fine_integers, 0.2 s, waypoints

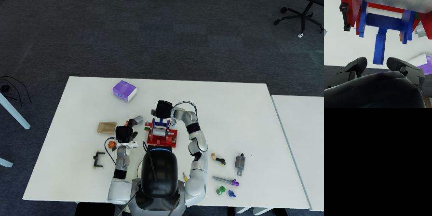R 429 -12 164, 55 0 -83, -6 100 -4, 36, tips -15 62 130, -16 106 127, -50 43 60. L 352 127 111, 65 -43 -63, 70 0 72, 36, tips 8 59 125, 10 103 132, 45 40 55. Camera -152 3 1053, 56 -1 -83, 2 -100 3
42901,-1220,16404,-955,25565,-226,3557,-1495,6167,13014,-1583,10555,12729,-4974,4293,5974,35197,12723,11100,17541,14447,3158,3592,847,5902,12516,986,10268,13156,4500,3976,5469

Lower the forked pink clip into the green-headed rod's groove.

41471,-1141,18576,-950,25605,5,4136,-1494,6175,13012,-1560,10476,12714,-4973,4294,5964,37126,16519,10050,16978,16134,2201,4390,859,5859,12522,996,10313,13167,4500,3976,5466
